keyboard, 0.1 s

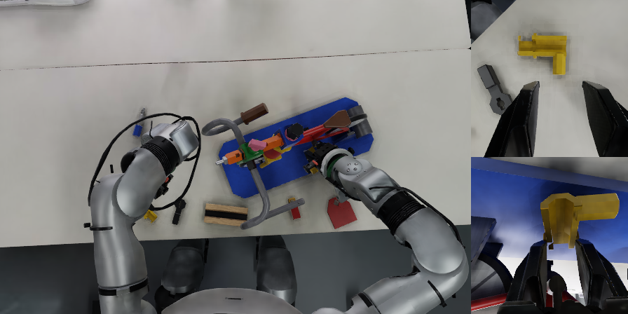R 153 831 140, -29 84 45, -81 2 -58, 20. L -188 814 54, -31 86 -41, -75 4 66, 32. Camera 862, -1 99 15, 100 1 0

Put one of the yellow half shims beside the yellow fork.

R> f1 x20
